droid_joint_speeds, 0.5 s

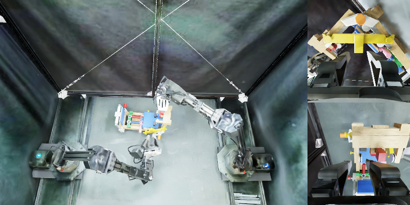R joints -34 29 -35 3 92 152, 270 -30 206, 0 6 -100, -100 8 0, 27. L joints -11 45 4 -97 -96 -5, 128 13 99, 100 -5 0, 4 69 -72, 35. Camera -215 28 1236, 44 -2 -90, 1 -100 3

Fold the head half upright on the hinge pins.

[0.00, 0.00, -0.02, 0.00, 0.02, 0.00, 0.57, 0.00, 0.00, 0.00, 0.00, 0.00, 0.00, 0.40]
